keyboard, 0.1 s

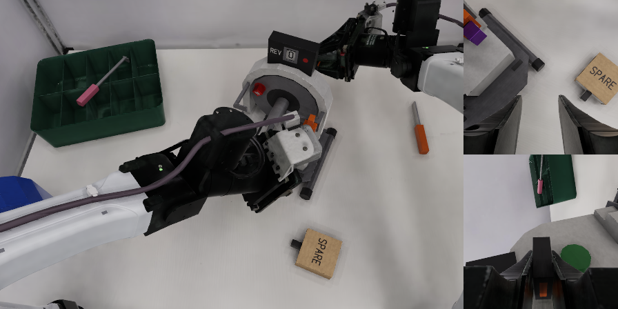R 120 499 500, -86 27 44, 24 96 -12, 16. L 60 532 255, 78 54 31, 32 8 -94, 36. Camera 703, -5 86 50, 100 5 0

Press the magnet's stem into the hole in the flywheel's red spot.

R> a7 f1 w4 z15 L> d4 f4 s5 i1 e4 l1
